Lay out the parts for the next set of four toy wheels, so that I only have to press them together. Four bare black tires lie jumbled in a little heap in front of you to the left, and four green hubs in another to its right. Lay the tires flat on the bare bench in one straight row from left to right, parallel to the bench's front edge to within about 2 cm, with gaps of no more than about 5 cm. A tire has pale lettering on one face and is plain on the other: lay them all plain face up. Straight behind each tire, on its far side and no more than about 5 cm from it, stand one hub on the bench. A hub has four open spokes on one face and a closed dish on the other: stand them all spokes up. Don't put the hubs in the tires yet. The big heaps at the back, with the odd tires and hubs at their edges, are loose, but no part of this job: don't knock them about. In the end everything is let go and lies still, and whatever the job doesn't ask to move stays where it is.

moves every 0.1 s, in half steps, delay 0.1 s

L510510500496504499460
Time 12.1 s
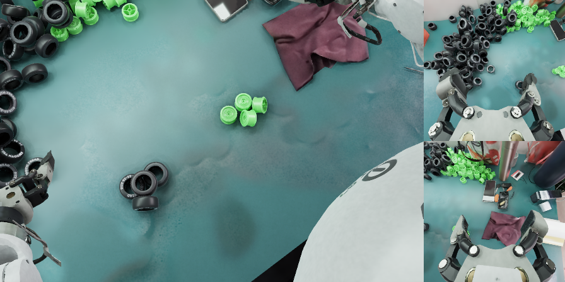C574 R540681378443554562574500568121e623678287 L419682293476558578595498531120e492672194

L520520500490506500460
L540534501486510499460
L553544500482512497476
L564552499480514497488
L570554501478514498500
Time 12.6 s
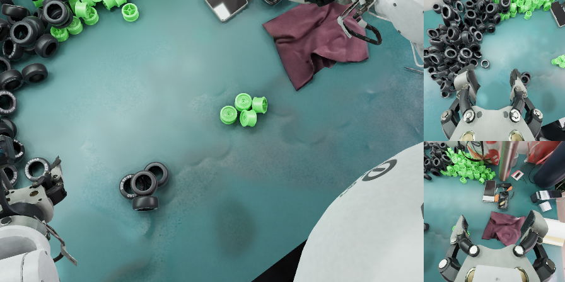C574 R540681378443554562574500568121e623678287 L428689293482566573597499524067e492672192

L576560500478514498500
L580562501480516497500e500494480
L580564501478516496500e495494481
L577564499477516497500
L576566500478516496500
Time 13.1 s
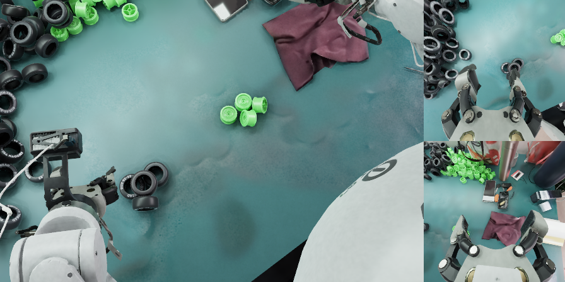C574 R540681378443554562574500568121e623678287 L447705293493579560599501511066e493671189

L571566499478514496500
L562562502480512497500e487500507
L554556506482512497500e480498510
L536544503484512501500
L523532503487510500500
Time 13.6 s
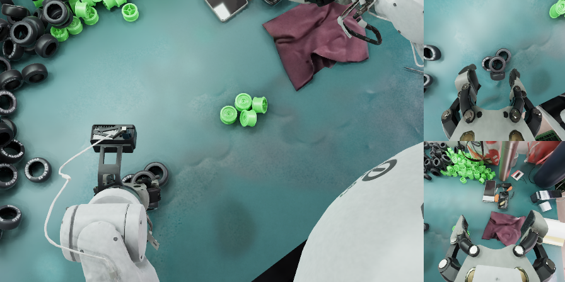C574 R540681378443554562574500568121e623678287 L463720294501589546600499500066e492672191

L509516502493504499500
L502506501
Le491498498
Le491498498
hold
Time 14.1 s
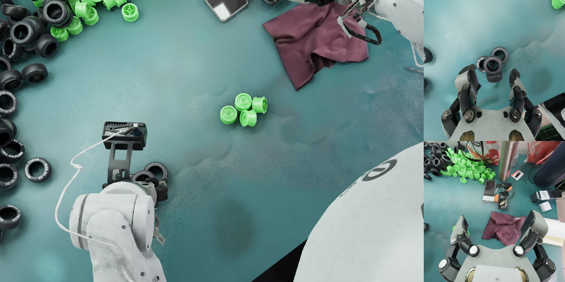C574 R540681378443554562574500568121e623678287 L466723294502591542600499497066e491672193

hold
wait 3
L501514506
L500530510
L501540508
L503542510
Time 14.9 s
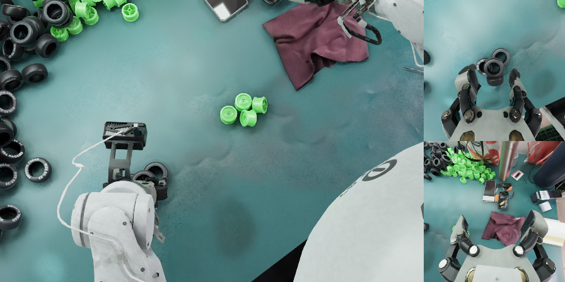C574 R540681378443554562574500568121e623678287 L465727295502591542600499497066e490672194

L502534507e488498506
L502524504e485498503
L499514502497502500475
L500506500497502500475
R495508491499490494460 L500502500500500500485
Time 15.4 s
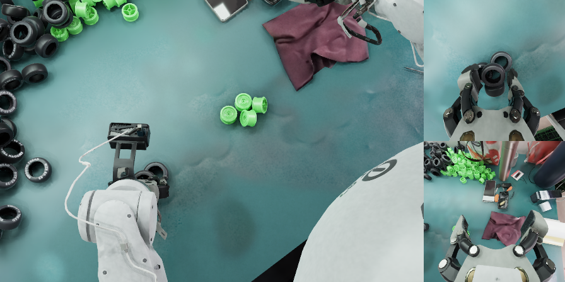C574 R540681378443554562574500568121e624678288 L465733297503591541600499497053e489672195

R486518482499482489460 L501500498500500500492
R479532468497470478460 L501490498500498500492
R470540457496458469460 L500478500500496500492
R462550445498450466472 L506464495500494500490
R453558436498446463486 L515454491500492500490
